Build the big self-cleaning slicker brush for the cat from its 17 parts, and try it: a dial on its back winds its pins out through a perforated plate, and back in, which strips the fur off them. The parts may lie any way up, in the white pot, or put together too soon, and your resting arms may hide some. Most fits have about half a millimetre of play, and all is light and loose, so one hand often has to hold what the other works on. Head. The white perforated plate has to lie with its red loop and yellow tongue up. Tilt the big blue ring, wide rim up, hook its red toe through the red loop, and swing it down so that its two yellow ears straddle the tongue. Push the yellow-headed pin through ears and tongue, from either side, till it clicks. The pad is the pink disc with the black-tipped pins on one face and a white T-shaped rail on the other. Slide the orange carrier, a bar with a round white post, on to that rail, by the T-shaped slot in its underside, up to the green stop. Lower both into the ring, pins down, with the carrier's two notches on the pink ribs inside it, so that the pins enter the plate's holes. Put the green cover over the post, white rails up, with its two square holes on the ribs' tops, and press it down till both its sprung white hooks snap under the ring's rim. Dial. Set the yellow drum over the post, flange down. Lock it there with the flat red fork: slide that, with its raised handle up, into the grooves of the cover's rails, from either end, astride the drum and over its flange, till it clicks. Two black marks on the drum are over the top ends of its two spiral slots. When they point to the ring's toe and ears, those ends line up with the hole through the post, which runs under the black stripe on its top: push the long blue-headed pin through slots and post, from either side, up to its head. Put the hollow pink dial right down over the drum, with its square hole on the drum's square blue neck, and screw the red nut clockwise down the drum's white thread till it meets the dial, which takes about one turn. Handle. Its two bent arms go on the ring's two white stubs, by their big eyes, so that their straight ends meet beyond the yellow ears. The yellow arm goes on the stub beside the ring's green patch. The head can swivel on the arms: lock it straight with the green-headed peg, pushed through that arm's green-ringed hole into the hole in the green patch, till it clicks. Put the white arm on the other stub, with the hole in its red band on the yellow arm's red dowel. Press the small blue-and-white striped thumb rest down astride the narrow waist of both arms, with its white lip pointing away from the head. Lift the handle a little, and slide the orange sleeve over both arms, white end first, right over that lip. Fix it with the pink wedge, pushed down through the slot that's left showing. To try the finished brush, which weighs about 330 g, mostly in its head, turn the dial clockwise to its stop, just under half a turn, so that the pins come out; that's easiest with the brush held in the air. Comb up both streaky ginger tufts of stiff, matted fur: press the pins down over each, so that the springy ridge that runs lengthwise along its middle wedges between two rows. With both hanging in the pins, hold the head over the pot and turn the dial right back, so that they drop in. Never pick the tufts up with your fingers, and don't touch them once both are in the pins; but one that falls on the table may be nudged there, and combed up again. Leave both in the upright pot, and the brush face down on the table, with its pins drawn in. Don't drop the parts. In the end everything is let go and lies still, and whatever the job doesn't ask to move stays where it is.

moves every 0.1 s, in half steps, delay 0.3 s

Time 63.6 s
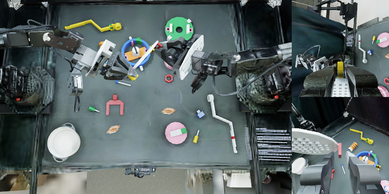C576 R511668327418543537551529581021 L497657301584541464546412508010

R497494501
R498494499
R498492499
R500494500
R499494502
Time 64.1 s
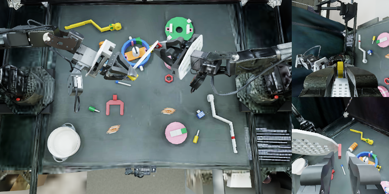C576 R510668327418543537551529581021 L497657301584541464546412508010

R498494499
R498494499
R498494499
R500496500
R500496500
hold
R500496500
R498494499
R500494500
R498496499
R498494499
R500496500
R500496500
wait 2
R499496502
R499494502
R498496499
R500496500
hold
R498496499
R500496500499500502480
R500494500499500502480
R500496500499502502492
R500496500
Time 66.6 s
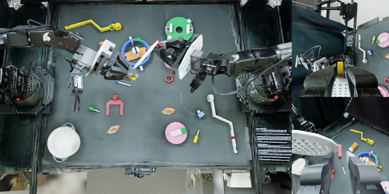C576 R510668327417543536551530581009 L497657301584541464546412508010

hold
R498494499
hold
R500496500
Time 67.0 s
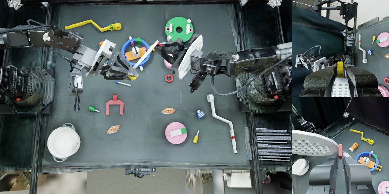C576 R510668327417543536551531580005 L497657301584541464546412508010

hold
R500496500
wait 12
L500500500498500499514
L500500500500500500511
L500502500500500500508
L500504500
hold
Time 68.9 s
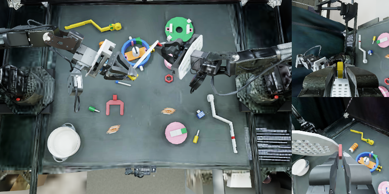C576 R510667327417542537551531580005 L497656301584540464546412508020

L500504500
L500504500
L499504502
L501504503
hold
L483494510
L470488516
L463486518
L476492517
L479496512
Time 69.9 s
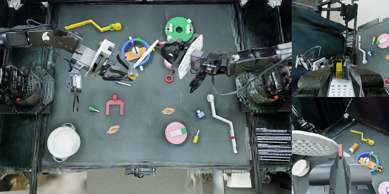C576 R510667327417542537551531580005 L495655301584540463546412508020

L481498514
L481496514
L484498513
L488500511
